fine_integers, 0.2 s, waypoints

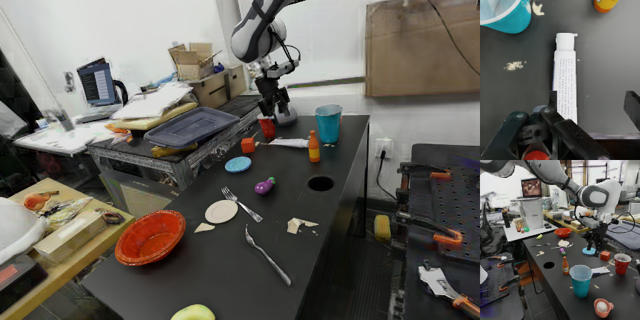R 592 -244 123, -28 4 -96, 22 98 -2, 70. Camera 231 536 452, 53 -70 -47, -84 -49 -22
59164,-24449,12252,-3162,-28339,-171,6958

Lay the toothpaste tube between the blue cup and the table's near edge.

61676,-27149,9852,-2989,-28318,-432,6980
